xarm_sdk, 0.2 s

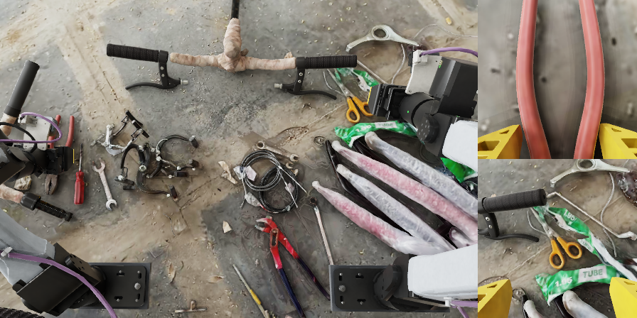R 377 -314 218, 64 4 -77, -3 -100 -8, 67. L 300 464 18, 43 -4 -90, -8 -100 1, 52. Camera 54 5 921, 25 0 -97, 1 -100 0
right.set_servo_cartesian([376.7, -314.4, 218.2, -174.4, -39.2, -5.3])
right.set_gripper_position(614)
left.set_servo_cartesian([299.6, 463.8, 18.0, 179.4, -25.4, -4.3])
left.set_gripper_position(475)

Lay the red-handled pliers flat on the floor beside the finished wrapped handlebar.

right.set_servo_cartesian([376.7, -314.3, 218.0, -174.5, -39.2, -5.2])
right.set_gripper_position(618)
left.set_servo_cartesian([304.5, 464.5, 18.1, 179.4, -26.5, -5.2])
left.set_gripper_position(592)
